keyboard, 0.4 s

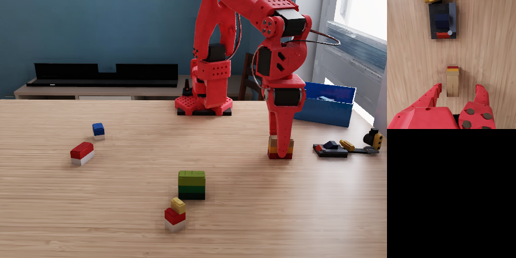R 119 217 470, -1 100 2, -2 2 -100, 44. Camera 245, 0 40 92, 100 0 0

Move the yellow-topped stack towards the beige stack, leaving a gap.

> a27 r18 s35 k7 e14 l4
